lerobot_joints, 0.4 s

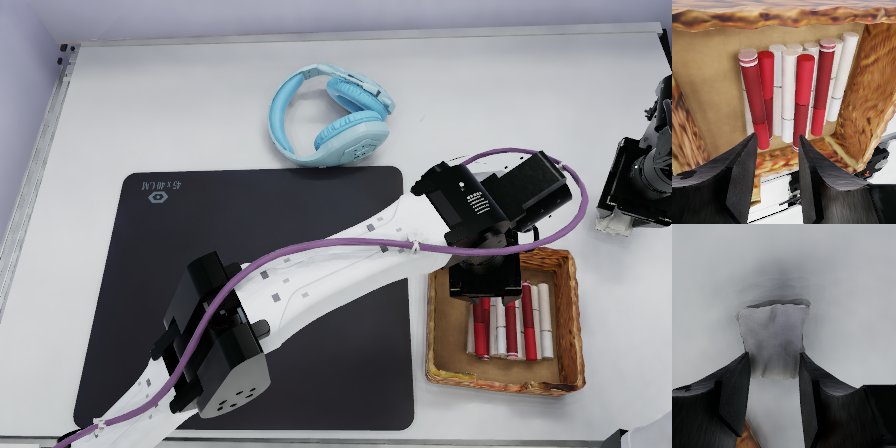R joints -13 104 70 -35 5 9, 367 -394 52, 34 -17 -93, -37 -93 3, 37. L joints -61 140 134 -63 1 -58, 235 -185 79, 15 -32 -94, -8 -95 31, 31. Camera 10 -17 737, 44 5 -89, 2 -100 -4
{"right_j1.pos": -12.7, "right_j2.pos": 103.6, "right_j3.pos": 70.0, "right_j4.pos": -34.6, "right_j5.pos": 5.2, "right_j6.pos": 8.5, "right_grip.pos": 39, "left_j1.pos": -61.3, "left_j2.pos": 140.3, "left_j3.pos": 134.0, "left_j4.pos": -62.7, "left_j5.pos": 1.1, "left_j6.pos": -57.7, "left_grip.pos": 32}

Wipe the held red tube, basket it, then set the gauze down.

{"right_j1.pos": -12.8, "right_j2.pos": 105.7, "right_j3.pos": 66.5, "right_j4.pos": -28.8, "right_j5.pos": 5.1, "right_j6.pos": 8.5, "right_grip.pos": 0, "left_j1.pos": -61.3, "left_j2.pos": 128.7, "left_j3.pos": 133.3, "left_j4.pos": -62.5, "left_j5.pos": 1.0, "left_j6.pos": -57.7, "left_grip.pos": 32}
